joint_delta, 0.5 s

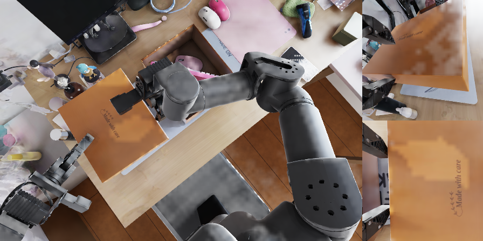R joints -52 -39 62 -117 18 72 85, 429 -99 145, 0 24 -97, 100 -7 -2, 101. L joints -27 57 -27 -110 -55 -48 -36, 452 141 191, 41 -59 -70, 11 79 -60, 79. Camera 242 -98 898, 10 -8 -99, -62 -79 0

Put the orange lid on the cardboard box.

R501387439469408415494499 L436401445452556555353496
